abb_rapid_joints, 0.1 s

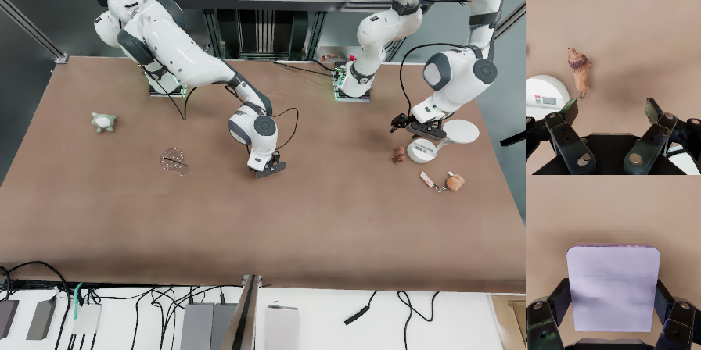R joints 39 52 12 -74 -14 126 32, 500 25 41, 1 -1 -100, 40 -92 1, 75. L joints 19 -15 -5 -155 -2 140 36, 382 624 157, 0 0 -100, -36 -93 0, 85. Camera 840 25 933, -32 0 -95, -2 100 1
T_ROB_R: MoveAbsJ [39.1,51.6,11.7,-74.3,-13.6,125.7,32.1], vmax, fine, tool0;
T_ROB_R: g_MoveTo 75.2;
T_ROB_L: MoveAbsJ [19.3,-15.2,-5.2,-154.6,-2.2,139.8,36.4], vmax, fine, tool0;
T_ROB_L: g_MoveTo 84.6;

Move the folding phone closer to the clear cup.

T_ROB_R: MoveAbsJ [36.5,46.3,13.3,-82.5,-13.8,128.1,27.1], vmax, fine, tool0;
T_ROB_R: g_MoveTo 34.4;
T_ROB_L: g_MoveTo 84.5;
